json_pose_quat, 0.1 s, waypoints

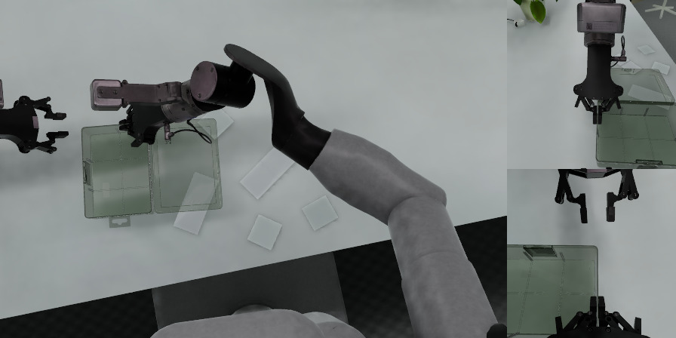R 443 134 67, 9 70 -71, 99 -13 0, 1. L 456 240 109, -3 -77 -64, -100 4 0, 25. Camera 144 -29 1109, 17 -4 -99, -21 -98 0
{"right": {"position": [0.443, 0.134, 0.067], "rotation": [0.253, -0.693, -0.610, -0.289], "gripper": 0.001}, "left": {"position": [0.456, 0.240, 0.109], "rotation": [0.305, 0.626, -0.655, 0.294], "gripper": 0.025}}

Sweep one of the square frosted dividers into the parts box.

{"right": {"position": [0.411, 0.076, 0.064], "rotation": [0.240, -0.722, -0.578, -0.296], "gripper": 0.000}, "left": {"position": [0.436, 0.211, 0.104], "rotation": [0.307, 0.622, -0.662, 0.285], "gripper": 0.026}}
